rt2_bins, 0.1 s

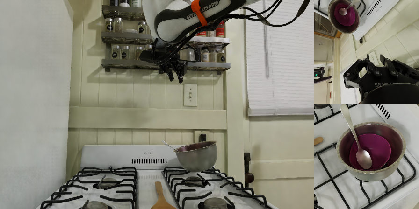R 701 -33 397, 39 -64 -66, 92 28 28, 44. Camera 47 529 209, 81 -58 9, -58 -82 0

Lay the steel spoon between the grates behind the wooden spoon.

0 127 130 118 141 131 119 126
